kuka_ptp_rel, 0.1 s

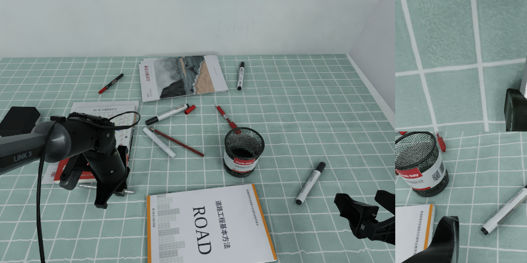R joints 9 21 -13 19 28 -4, 186 -235 156, 80 25 -54, 14 -96 -23, 85. L joints -14 99 -54 3 49 -97, 283 230 12, -2 0 -100, 99 -16 -2, 10. Camera 20 55 559, 62 -2 -78, -3 -100 0

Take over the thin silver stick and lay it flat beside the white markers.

R: PTP_REL {A1 0.35, A2 2.50, A3 -1.82, A4 1.71, A5 1.23, A6 -0.59}
R: GRIP(84.5)
L: PTP_REL {A1 -0.08, A2 -1.49, A3 -0.64, A4 -0.32, A5 1.86, A6 0.58}
L: GRIP(0.0)
